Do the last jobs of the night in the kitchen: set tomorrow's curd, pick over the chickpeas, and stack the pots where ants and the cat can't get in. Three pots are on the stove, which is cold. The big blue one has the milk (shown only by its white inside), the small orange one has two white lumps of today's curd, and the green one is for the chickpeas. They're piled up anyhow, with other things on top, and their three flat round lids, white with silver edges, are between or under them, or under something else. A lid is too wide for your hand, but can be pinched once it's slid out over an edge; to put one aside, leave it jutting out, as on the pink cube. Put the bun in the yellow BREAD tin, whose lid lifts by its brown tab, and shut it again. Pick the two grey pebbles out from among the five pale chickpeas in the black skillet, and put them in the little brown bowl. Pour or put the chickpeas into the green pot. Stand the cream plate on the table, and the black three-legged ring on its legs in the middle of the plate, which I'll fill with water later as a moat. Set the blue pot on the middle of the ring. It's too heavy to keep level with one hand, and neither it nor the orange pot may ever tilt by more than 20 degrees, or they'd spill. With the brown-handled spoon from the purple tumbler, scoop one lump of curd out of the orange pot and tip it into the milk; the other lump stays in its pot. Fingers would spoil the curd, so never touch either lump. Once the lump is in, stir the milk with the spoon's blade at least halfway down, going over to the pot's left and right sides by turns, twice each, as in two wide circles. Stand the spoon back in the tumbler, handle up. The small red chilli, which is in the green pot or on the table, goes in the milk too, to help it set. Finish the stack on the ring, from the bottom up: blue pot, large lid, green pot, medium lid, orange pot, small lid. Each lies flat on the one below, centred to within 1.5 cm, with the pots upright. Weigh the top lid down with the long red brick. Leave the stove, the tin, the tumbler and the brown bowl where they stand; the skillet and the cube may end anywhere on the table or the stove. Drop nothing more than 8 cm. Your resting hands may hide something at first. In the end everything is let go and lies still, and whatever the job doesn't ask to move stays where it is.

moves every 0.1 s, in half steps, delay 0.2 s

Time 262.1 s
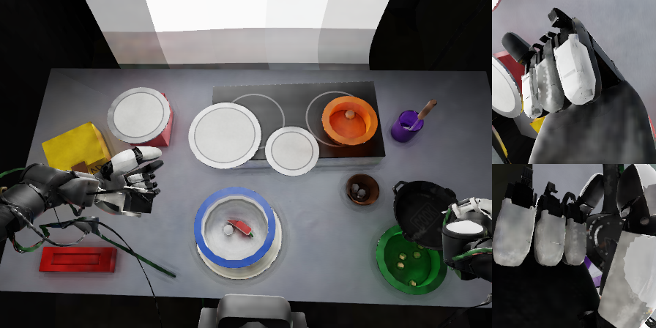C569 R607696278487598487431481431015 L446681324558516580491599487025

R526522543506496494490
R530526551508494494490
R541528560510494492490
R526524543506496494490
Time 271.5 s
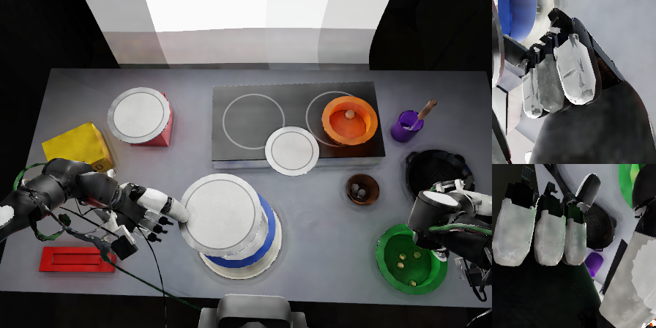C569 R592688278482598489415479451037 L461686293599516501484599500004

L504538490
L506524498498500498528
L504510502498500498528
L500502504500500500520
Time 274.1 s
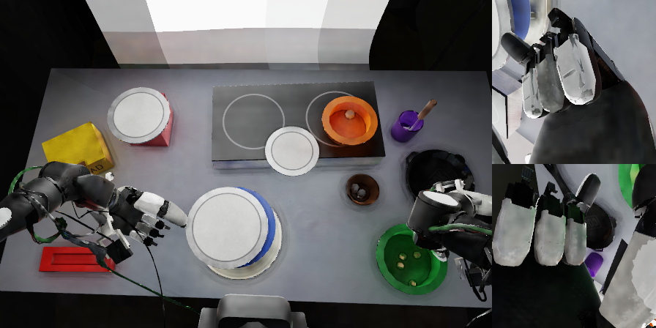C569 R592688278482598489415479451037 L461686291599516499484599500023

L476496499
L480498501
L482500503
L484498501
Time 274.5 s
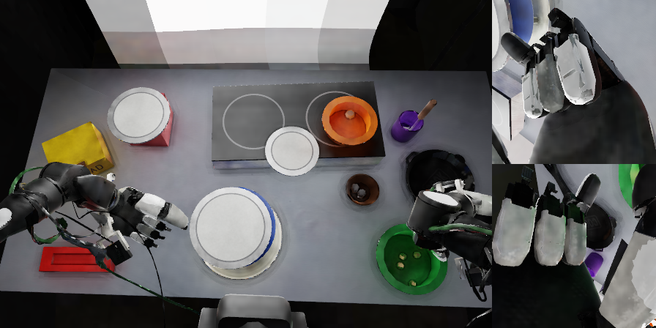C569 R592688278482598489415479451037 L459686290599515497485599500023

L482498503
L480498503
L480498503
L482498501
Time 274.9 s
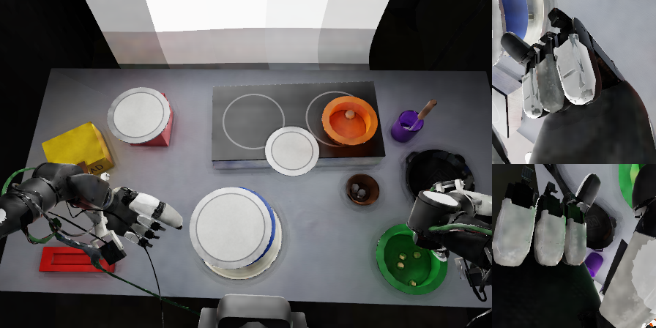C569 R592688278482598489415479451037 L457685290599515497485599500023

L490498500
L496500500
hold
hold
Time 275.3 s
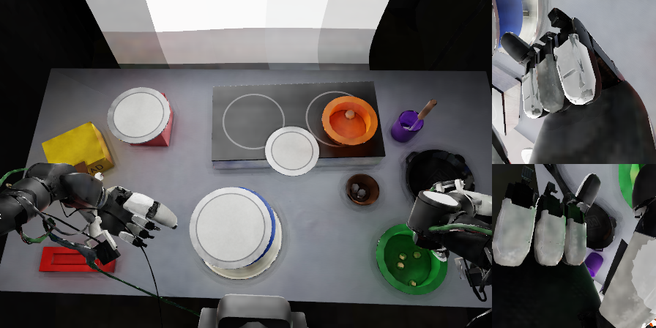C569 R592688278482598489415479451037 L455685290599515497485599500023

R500510498500508498500 L490502510500490500500
R500522498500516498500 L485504521500480500500
R500536498498524500500 L476506533500470502500
R498544498498530500500 L470506542500464502500
R500540498498528500500 L468508544502462502500
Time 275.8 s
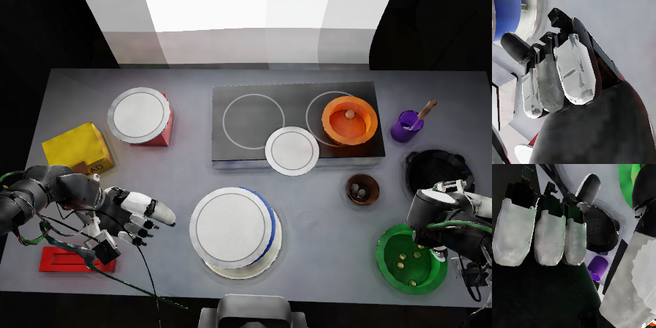C569 R592692277481598491411479460037 L453686293598515509485599498023

R498534498498522500500 L468508544502460502500
R498520500498512500500 L468508542500460500500
R500508500 L470508542500462500500
L470510542500462502500
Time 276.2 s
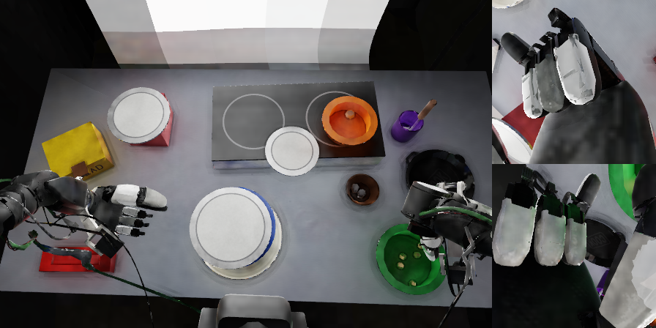C569 R592698277480598494406479474037 L447687302592515536486599494023

L470508544502462502500
L472508541502462502500
L474508539500462500500
L476508537500464500500
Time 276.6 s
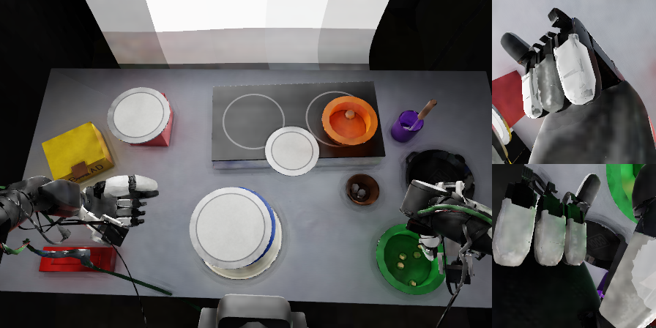C569 R592698277480598494406479475037 L442689310580516557487599490023

L478508535500468500500
L489506521502482500500
L493506514500484500500
L489506519500480500500
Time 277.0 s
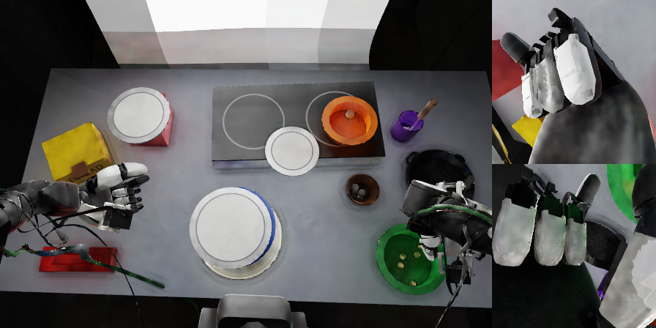C569 R592698277480598494406479475037 L436690319562516577490599488023

L493504516500486502500
L497504514500488500500
L502502506
L502502506502494500500
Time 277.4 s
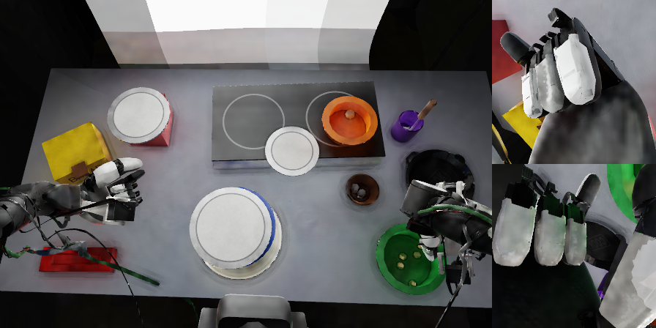C569 R592698277480598494406479475037 L433691322551517584491599486023

L496502510500490500500
L498502510500492500500
L501502512500492498500
L502502508
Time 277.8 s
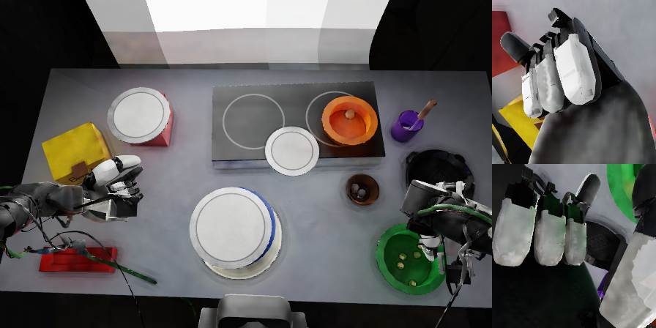C569 R592698277480598494406479475037 L431692324546517587492599485023

L504502504
hold
hold
hold
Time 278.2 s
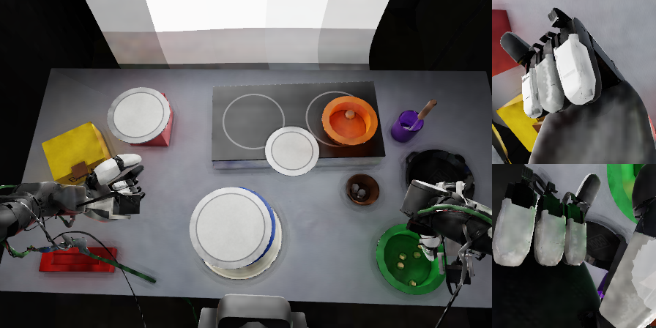C569 R592698277480598494406479475037 L432692325544517588493599485023

hold
R500522500
R498544500
R496556500
R494554500
R496538500
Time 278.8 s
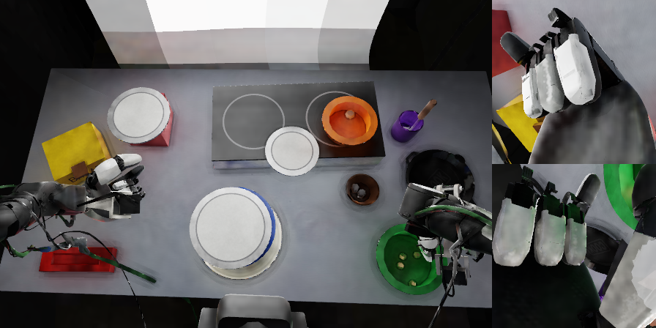C569 R593704277480598494405479476037 L432692325545517588493599485023

R496520500500498500461
R498506500500498500461
R500500500500498500477
hold
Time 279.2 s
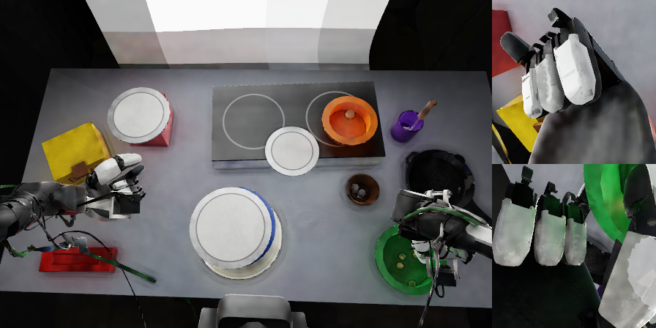C569 R592710277480598493406478475005 L432692325545517588493599485023

hold
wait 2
R500484500
R500470500
R500462502
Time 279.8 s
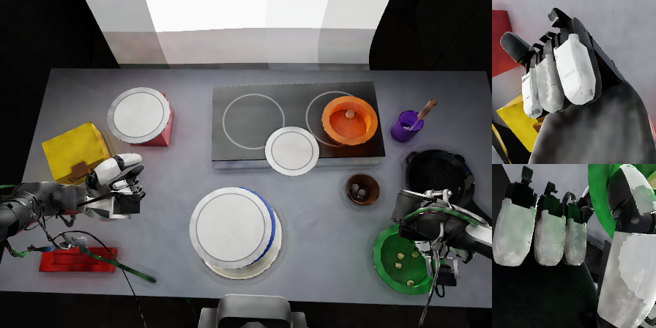C569 R592709277480598493406478475002 L432692325545517588493599485023

R502460500
R502474500
R500488500
hold
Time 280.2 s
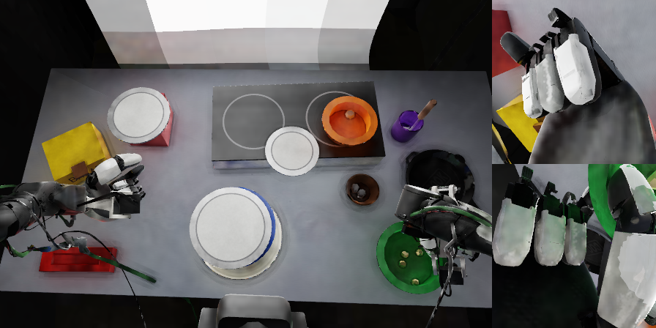C569 R592702277480598494406479474002 L432692325545517588493599485023

hold
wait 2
R489498521500490498500
R478496543502478498500
R457492554502472498500
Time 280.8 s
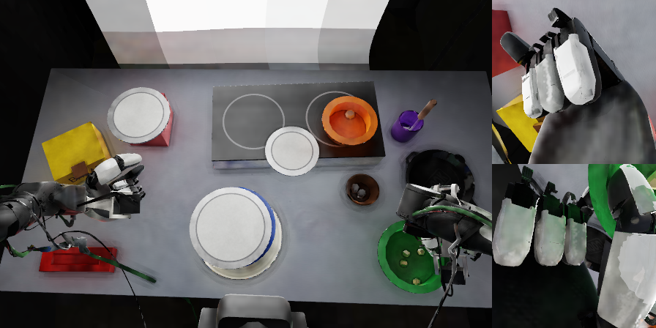C569 R592701278481598492406480473002 L432692325545517588493599485023

R442488551502472500500
R440486545500474502500
R438484539500474502500
R432480537500474502500
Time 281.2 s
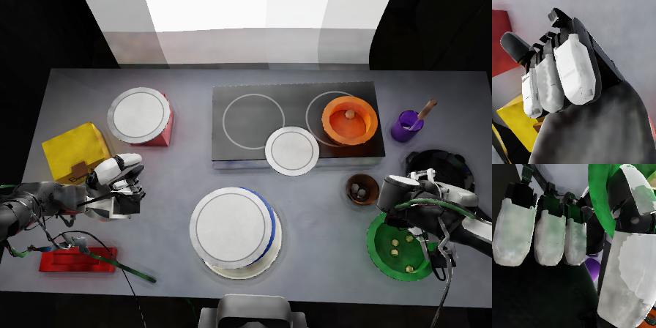C569 R583699287483598489413480456002 L432692325545517588493599485023

R428480536500474502500
R447488525500482502500
R449486520500482500500
R441480523498478500500
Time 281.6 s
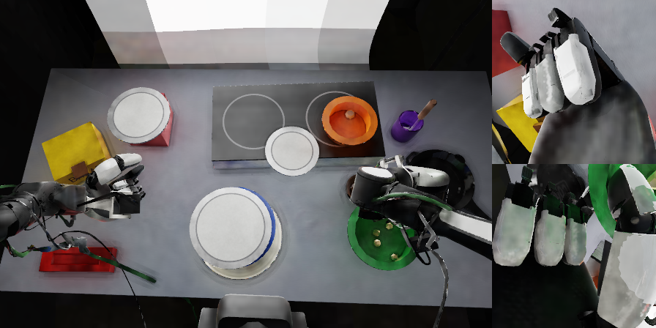C569 R573695293484598487420480444002 L432692325545517588493599485023

R429476529500474502500
R443486521500480504500
R443486517500480502500
R439480519500476500500
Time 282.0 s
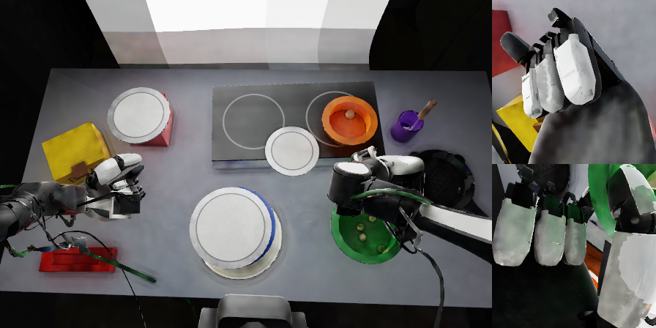C569 R561691298486598484430479432002 L432692325545517588493599485023

R427476524500474502500
R443486517500480502500
R445486515502480502500
R439482517500478500500
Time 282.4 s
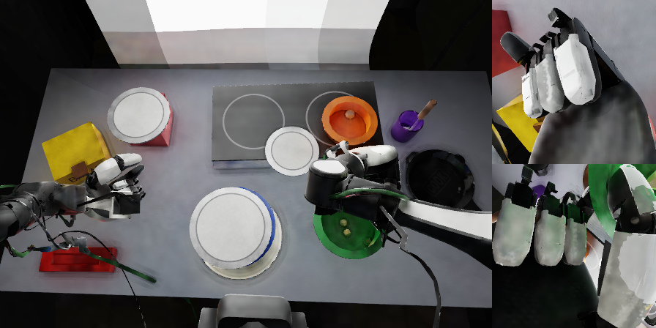C569 R550688302488597481441478422002 L432692325545517588493599485023

R427478522502474502500
R443488515502482504500
R444488511500480502500
R438484511500476500500
